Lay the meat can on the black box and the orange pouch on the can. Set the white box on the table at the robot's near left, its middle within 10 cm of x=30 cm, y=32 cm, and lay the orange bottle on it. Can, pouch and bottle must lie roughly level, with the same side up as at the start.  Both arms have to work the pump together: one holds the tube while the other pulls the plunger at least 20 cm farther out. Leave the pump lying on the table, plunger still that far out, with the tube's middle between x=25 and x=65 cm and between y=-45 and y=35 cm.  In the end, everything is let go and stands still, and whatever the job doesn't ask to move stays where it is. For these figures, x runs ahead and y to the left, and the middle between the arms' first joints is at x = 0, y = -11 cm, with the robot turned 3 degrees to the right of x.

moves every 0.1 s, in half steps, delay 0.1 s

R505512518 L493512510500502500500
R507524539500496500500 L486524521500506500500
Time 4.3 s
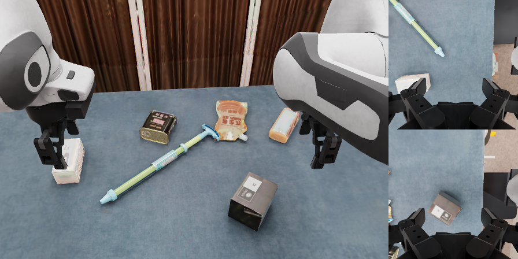C548 R563631356502600498503498400085e563546239 L439631355500600500499500400085e439545237

R512538557500492500500 L480534531500514500500
R515548567498486500500 L473546536498520500500
R521554574496480500500 L467554538496528502500
R522554578496476500500 L465556538496532502500
R524552578496474500500 L465554538496536502500
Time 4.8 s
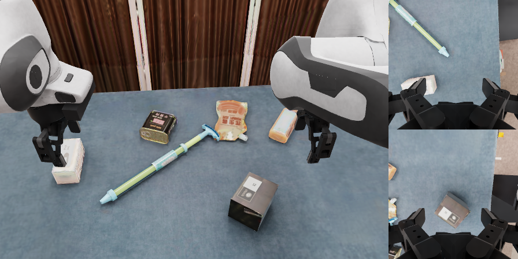C548 R564637365501600500510500401085e564542249 L436636361501600501488501401085e438543243

R522550578496474498500 L467550540498538504500
R521548576496472498500 L469548540498538504500
R519548576496472498500 L471546542498540504500
R519550576498472498500 L473544542498540504500
R518550578498472498500 L471546542498540504500
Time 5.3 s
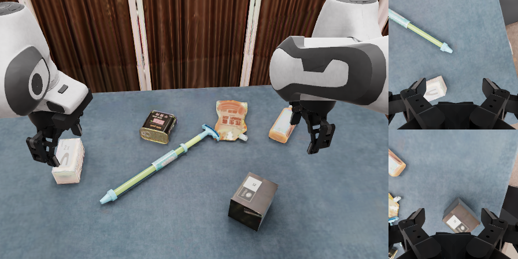C548 R567644377501600500525500403085e564538266 L431644366501600501465502406085e436540253

R519550576498472498500 L471546544496540504500
R519552576498472498500 L469546544496538504500
R519552576498472498500 L469546544496538504500
R518552578498472498500 L469548544498538504500
R516552577498472498500 L469548544498540504500
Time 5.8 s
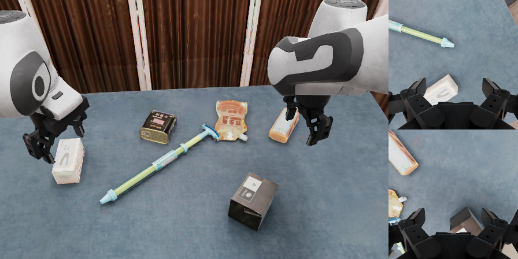C548 R570652389501600500540500408085e565538282 L427651373501600501445502417085e435538264

R516552577498472498500 L469548542498540504500
R514552577498472500500 L467548542498540504500
R514554577498472500500 L467548544498540504500
R512554577500472502500 L469548544498538504500
R512554577500474502500 L471550544498538504500
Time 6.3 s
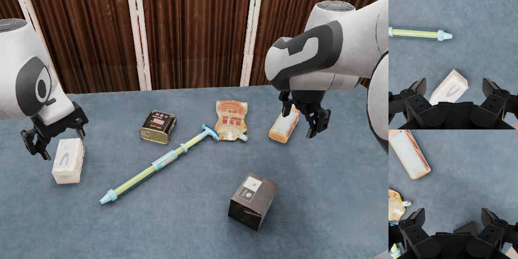C548 R573660401502600500555499416085e564540297 L422658379501600501426501432085e434538275

R510554577500474502500 L471550544498538504500
R512554577500474504500 L473550544498538502500
R512554579500474504500 L473550544498538502500
R514554579500476504500 L475550544498538500500
R516554579500476504500 L477550544498536498500
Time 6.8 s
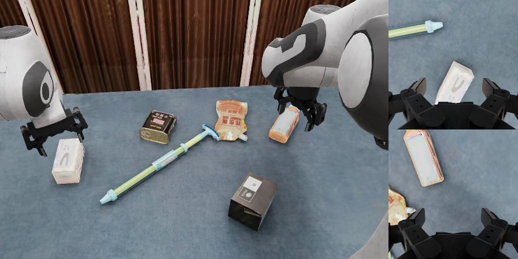C548 R575668413502600500568498427085e564546310 L417665385499600501412499452085e434539287

R514554577500476504500 L477550544498536498500
R514554577500474504500 L477550544498536498500
R510554579500474504500 L477552544498536498500
R510556579500474506500 L475552544498536498500
R508556579500476506500 L473552544498534500500
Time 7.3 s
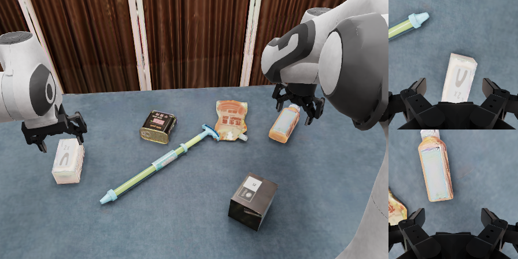C548 R578675425502600500579498438085e565553322 L414672392500600500403500475085e434541297

R506544559500482506500 L478542532500524500500
R504540554500486506500 L480540531500516498500
R503536548500490506500 L482536527500512498500
R501534544500490506500 L482534527500512498500
R500528534500492506500 L486528521500508498500
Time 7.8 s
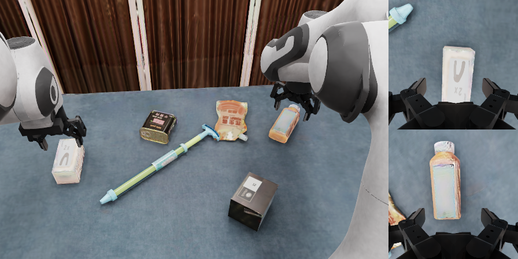C548 R580681433502600500583498445085e566559330 L411677396499600500401499486085e435544305

R500528528498494506500 L491528519500506498500
R498526524498496506500 L493528518
R498526522498498506500 L495528516
R499526520 L495526514
R499526518498498506500 L495526514
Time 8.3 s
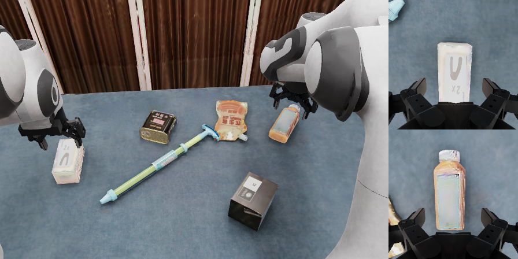C548 R580685438502600501585499447085e567563335 L409681398498600500401498489085e435546309

R499524518498496506500 L495526514
R497524518498496506500 L495526514
R497520514498498506500 L497522514
R495516510 L499518512
R496512506 L499516510
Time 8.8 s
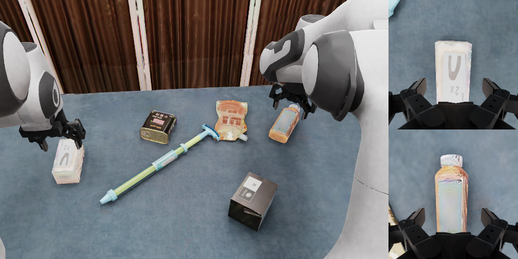C548 R581687440502600501585499447085e567566337 L408683399498600500401498489085e434547311

R496510504 L499514508
R494508504 L499512508
R496508504 L500512506
R498506504 L500508506
R500504502 L500504504
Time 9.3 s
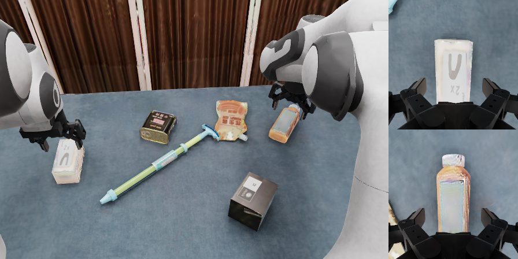C548 R580688440500600500585500447085e568567338 L408684399499600500401499489085e434548312

hold
hold
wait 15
R502520500 L502522494
R504542500500504500500 L503544492
R504562500 L503568492
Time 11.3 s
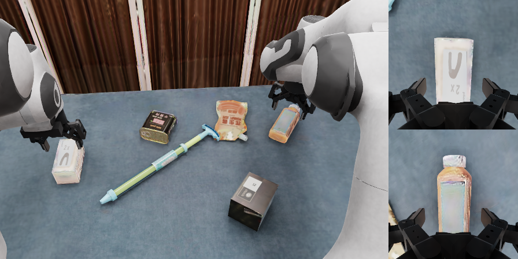C548 R580689441499600499585500448085e568568339 L408685400500600500401500489085e434549314

R504580502 L502586496
R505576508 L500584500
R503568510 L498576502
R503548514 L498556506
R503532516 L497538508e482520527
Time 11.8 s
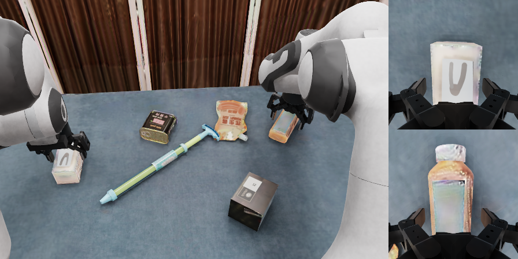C548 R581699439499600497585499447085e568572341 L409695398500600500401500489085e434552319

R503520518506502498460 L497524510500502500460e483514517
R503514520506502498460 L495516512500502500460
R501512518506502498460 L491512511500502502460
R501512516504502498460 L491512511500502504460
R501514516504502498460 L493514510500502504460
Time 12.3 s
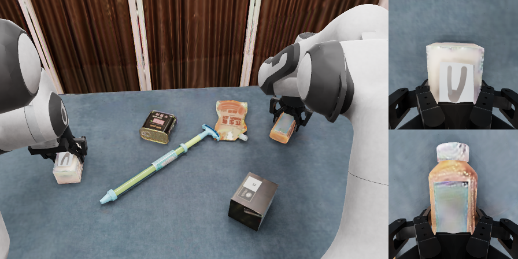C548 R581700439499600498585499447058e568573342 L409698398502600500401502489056e432553320

R501514516504502498460 L493514508500502504460
R501514516504502498460 L493514508500502504460
R501514514 L493514508500502504460
R501514510 L493514508
R500514506 L496514506
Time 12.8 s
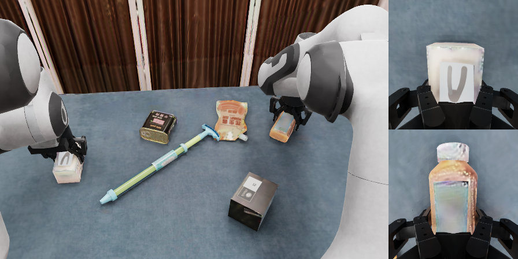C548 R581700440500600500585500447058e569573342 L409698398501600501401501490055e432553320

R500512502 L496514506
R500512502 L496514504
R498470500 L494474498
R496428500 L495432492
R483416491 L490426471498486502490
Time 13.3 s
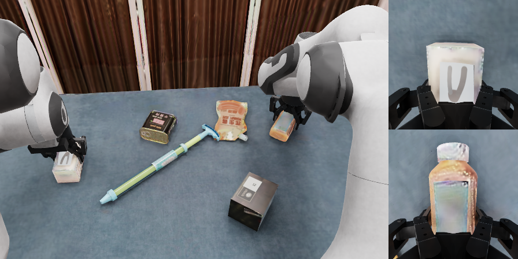C548 R581700442500600501585501447058e568572342 L409697399500600501400500491055e432552319

R468408478 L490422447498474500490
R449420458496504500490 L488438421498460500490
R438438443494506500490 L491458403498454500490
R431456433492508499490 L496474391496450498490
R431466427492510497490 L500480394498450498490
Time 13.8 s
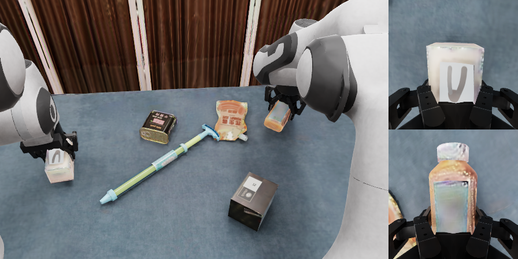C548 R574690443499600503584502445058e566568339 L405690393500600500404500472055e431548313

R433468427494514498490 L501482400500448500490
R437468429496514498490 L501480404502448500490
R439466433496516498490 L501480406502448500490
R441464434498518496490 L503480406504448500490
R441464436498518496490 L503480406504448498490
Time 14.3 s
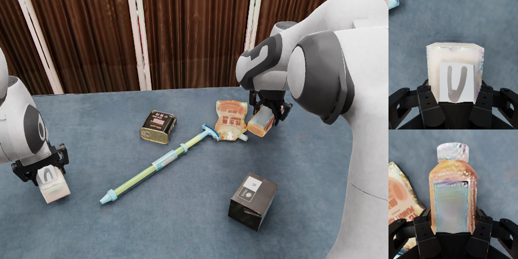C548 R559689435498600500578501437058e561563335 L402691376499600499420498440055e431544304

R441466436498518496490 L503482406504448498490
R443466436498518496490 L505486406502448498490
R445466436498518496490 L505492408502448498490
R448468438500518496490 L506502418504458498490
R456468443500516496490 L507510430504470498490
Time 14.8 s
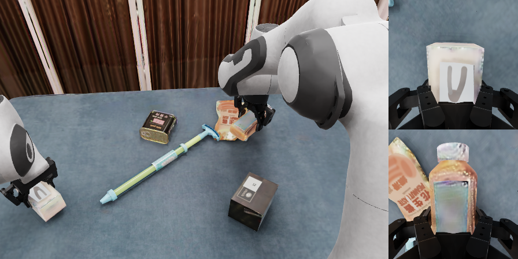C548 R545688429498600500569501428058e556560331 L399693362499600498442498418055e430542298

R468470448500512496490 L506512442504480498490
R485472455500508496490 L507506458502486496490
R491472459498506496490 L508508471502490496490
R495474462498506496490 L508510478502492496490
R495474462498506496490 L507514480502492496490
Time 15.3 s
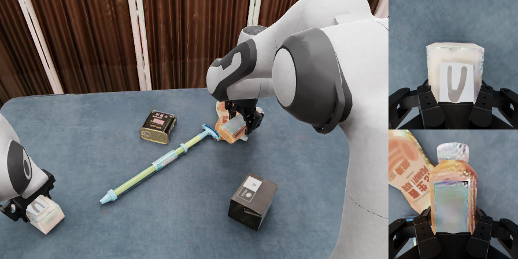C548 R539687426498600500565501424058e554558329 L399695357498600499448498415055e430542297

R493474461498506496490 L507518480502494496490
R491474461500506496490 L509520483
R491474461500506496490 L509520483
R493474461 L509520485
R499474464 L509518485
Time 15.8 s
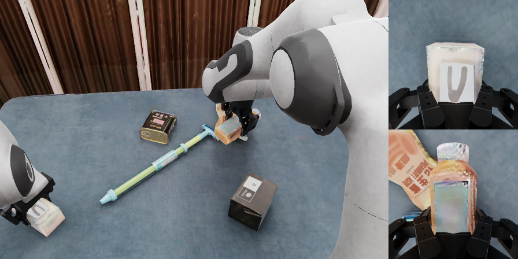C548 R536687424498600500562501422058e553558328 L399698356499600500449500414055e429542299

R504474466 L509518485
R508474471 L509518485
R510476471 L509518485
R510476471 L509516485
R510476471 L509516485
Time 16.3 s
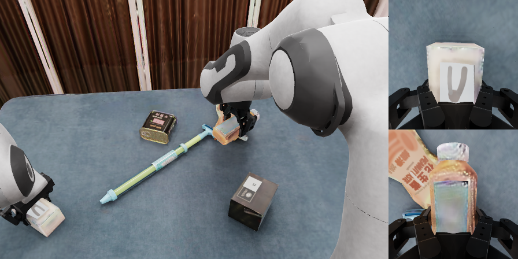C548 R535686423498600500562501421058e552557327 L399698356500600501449501414055e429542299

R510478475 L509516485
R509480481 L509516485
R507488488 L509516485
R504496496 L509516485
L509516485
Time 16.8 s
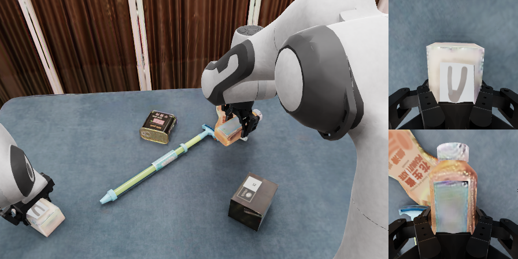C548 R536683419500600501561501421058e553554323 L399698356499600501449501414055e429542299

R500506504 L509516485
R500506506 L509516485
R498506506 L509516485
R498506506 L509516485
R498506506 L509516485
R498506506 L509516485
R500504506 L509516483
R499502508 L509516483
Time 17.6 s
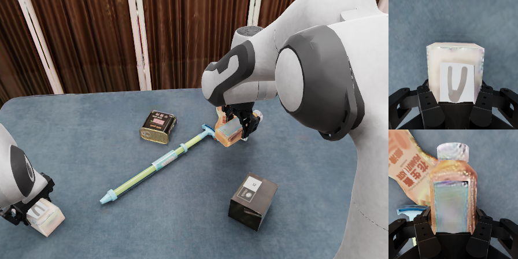C548 R536683419500600500562500421058e553554323 L399698356499600501449501414055e429542299

R500500506 L509516483
R500498504 L509516483
L509516483
L509516483
L509516483
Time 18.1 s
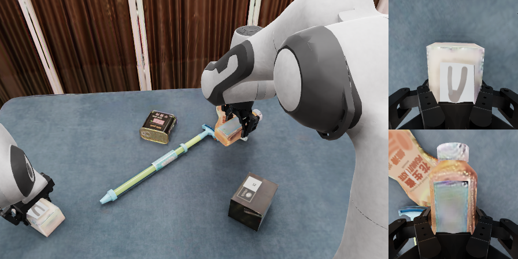C548 R536683420500600500562500421058e553554324 L399698356499600501449501414055e429542299

L509516483
L509516483
L505506492496498500531
L500496500496498500531
L500494500496498500531
L500490500496498500523
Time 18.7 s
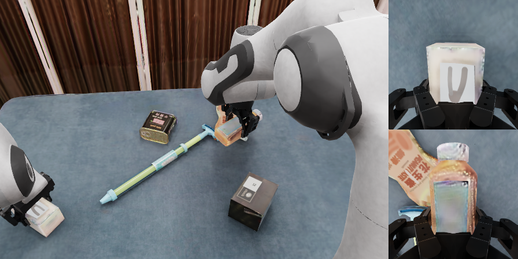C548 R536683420500600500562500421058e552554324 L398697356499600501449501414073e429542299

R473498486500502500490 L502480496496496498512
R446494474500504500490 L507470492496496498500
R440494472 L509468491496496496500
R425490460500508500490 L513456489498496496500
R421488454500512502490 L515448487498496496500
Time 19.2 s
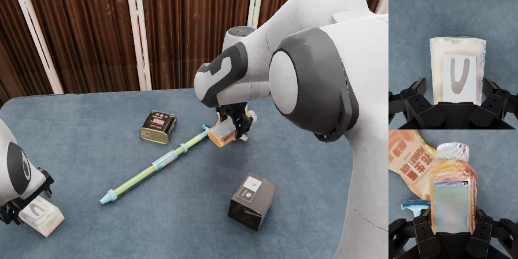C548 R530683418500600500560500420058e551554323 L397696358498600500449499414085e429542298

R437486455500512502490 L515452487498496496500
R433484451500514502490 L513450485498496494500
R432482449500518500490 L511450485498496494500
R441482454500516500490 L509456483498496494500
R435484451500518500490 L503456484
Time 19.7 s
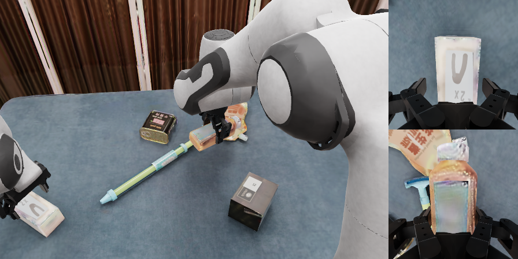C548 R516683413500600500552499414058e547553321 L397690358498600500449499414085e429540291

R430484449500520502490 L495456484
R443486454500518502490 L495462482
R437486451500518500490 L487464483
R432486449500520500490 L481466483
R443488454502518500490 L483472483
